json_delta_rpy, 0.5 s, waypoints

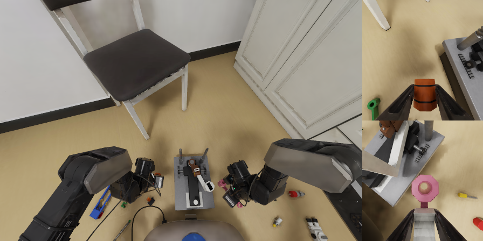R 263 -173 136, 4 11 -99, 63 -78 -6, 30. L 334 161 98, 30 -23 -93, -21 -96 17, 32. Camera 230 40 823, 51 0 -86, -1 -100 0

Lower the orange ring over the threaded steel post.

{"right": {"position": {"x": 32.2, "y": 17.1, "z": 66.5}, "rotation": {"roll": 4.5, "pitch": -2.7, "yaw": 12.8}, "grip": 0.14}, "left": {"position": {"x": -1.8, "y": -4.0, "z": 16.5}, "rotation": {"roll": -7.7, "pitch": 6.0, "yaw": 9.0}, "grip": 0.17}}
